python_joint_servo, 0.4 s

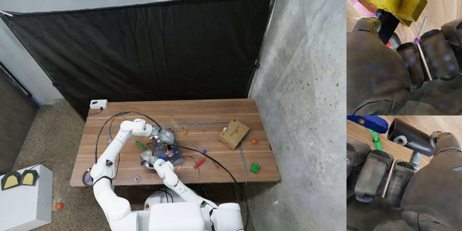R joints -49 -1 -50 -110 -81 -22 51, 411 210 95, -4 24 -97, -97 -25 -2, 21, tips -40 -149 230, -39 -179 232, -13 -144 130, 6 -146 130, 25 -150 123. L joints 0 37 52 -82 23 -62 -46, 476 25 188, 0 -1 -100, 26 -96 1, 18, tips -34 148 234, -34 175 233, -12 143 138, 9 144 134, 28 149 125. Camera -86 2 1391, 56 -1 -83, -4 -100 -2
right.servo_j([-0.858, -0.017, -0.877, -1.923, -1.409, -0.384, 0.889])
right.gripper.move(0.021)
right.move_thumb(-0.040, -0.149, 0.230)
right.move_index(-0.039, -0.179, 0.232)
right.move_middle(-0.013, -0.144, 0.130)
right.move_ring(0.006, -0.146, 0.130)
right.move_little(0.025, -0.150, 0.123)
left.servo_j([-0.009, 0.654, 0.906, -1.424, 0.402, -1.089, -0.810])
left.gripper.move(0.018)
left.move_thumb(-0.034, 0.148, 0.234)
left.move_index(-0.034, 0.175, 0.233)
left.move_middle(-0.012, 0.143, 0.138)
left.move_ring(0.009, 0.144, 0.134)
left.move_little(0.028, 0.149, 0.125)

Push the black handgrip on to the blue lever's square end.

right.servo_j([-0.857, -0.027, -0.866, -1.933, -1.402, -0.379, 0.891])
right.gripper.move(0.000)
left.gripper.move(0.000)
left.move_index(-0.034, 0.174, 0.233)
